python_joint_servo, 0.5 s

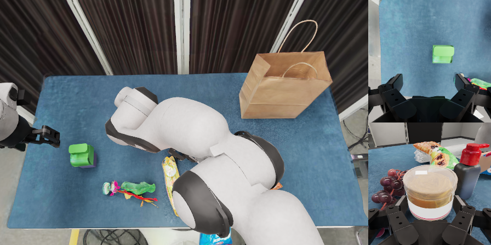R joints 25 64 17 -71 -35 65 124, 444 -52 33, -45 -81 -37, -87 49 0, 71. L joints -6 -21 24 -147 11 127 -42, 390 385 240, 0 0 -100, 13 -99 0, 85. Camera 206 -22 857, 38 3 -92, 2 -100 -2
right.servo_j([0.433, 1.119, 0.300, -1.243, -0.610, 1.140, 2.160])
right.gripper.move(0.071)
left.servo_j([-0.097, -0.370, 0.422, -2.571, 0.193, 2.220, -0.730])
left.gripper.move(0.085)

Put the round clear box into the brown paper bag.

right.servo_j([0.431, 1.112, 0.301, -1.254, -0.609, 1.143, 2.162])
right.gripper.move(0.031)
left.servo_j([-0.096, -0.370, 0.422, -2.571, 0.193, 2.220, -0.730])
